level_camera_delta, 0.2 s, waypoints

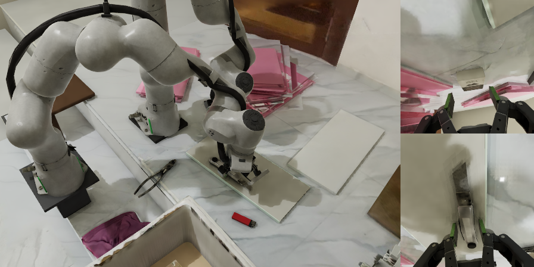R 104 939 767, -13 96 26, -72 9 -69, 46. L 74 920 1123, -23 77 60, -93 0 -36, 74. Camera 970, 0 70 71, 100 0 0

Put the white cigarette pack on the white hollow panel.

R500470500499500500499 L495510505500499500501
